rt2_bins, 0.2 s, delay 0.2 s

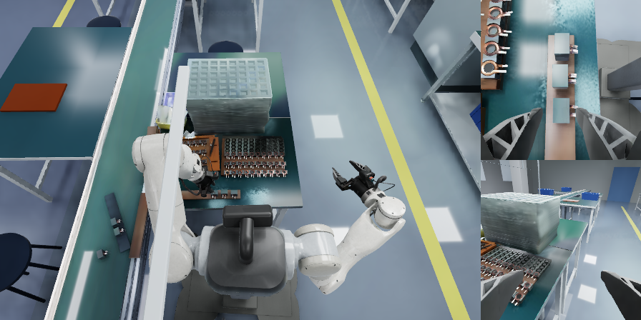R 352 -412 284, 90 35 -27, 37 -93 3, 82. L 358 133 87, 0 -35 -94, -100 0 0, 36. Camera -142 31 1204, 50 -3 -86, -2 -100 2

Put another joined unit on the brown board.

0 128 128 128 128 128 128 0 138 148 132 130 125 148 140
